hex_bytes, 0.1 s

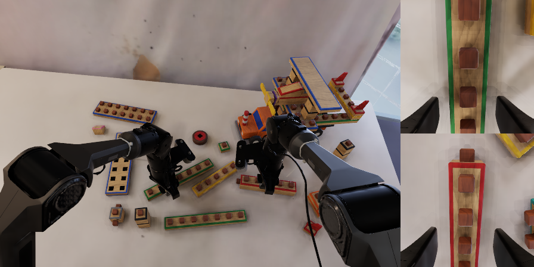R 180 675 362, 0 100 -1, 15 1 99, 49. L -103 714 359, 0 100 -1, 51 -1 -86, 52. Camera 733, 0 79 61, 100 0 0

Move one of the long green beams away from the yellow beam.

8008008008008008008047F98028017F87EF7F1827
